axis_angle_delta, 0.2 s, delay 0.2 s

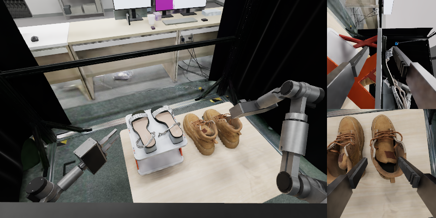R 645 -352 199, 41 11 -91, 25 -97 -1, 52. L 558 223 173, 84 -54 -1, 0 0 100, 40. Base. Camera 142 2 779, 69 0 -72, 0 -100 1

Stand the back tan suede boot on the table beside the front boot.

right position: -2.8 -5.4 2.0; rotation: -0.15 -0.34 -0.93 0.7; gripper: 5.2
left position: 0.0 0.0 0.0; gripper: 4.0
base: 0.0 0.0 -0.2
